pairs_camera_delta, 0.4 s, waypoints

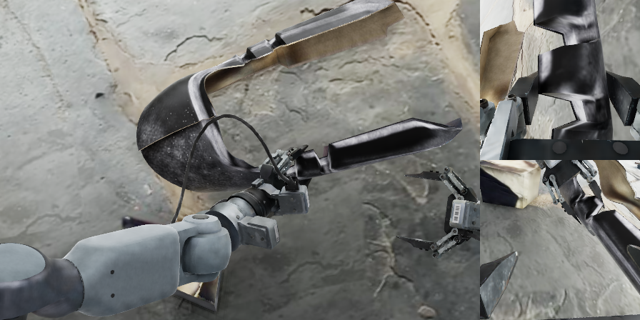R 267 76 1273, -84 -12 52, 14 -99 -1, 101. L 119 4 1366, 61 -45 66, 19 89 42, 57. Camera 1428, 0 -30 -95

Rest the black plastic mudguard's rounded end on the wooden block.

R: position x=+2 y=+19 z=-20 rotation rx=-21.7 ry=-11.4 rz=+11.5 grip=+1 | L: position x=-43 y=-42 z=-153 rotation rx=-18.1 ry=+6.8 rz=-17.9 grip=-42
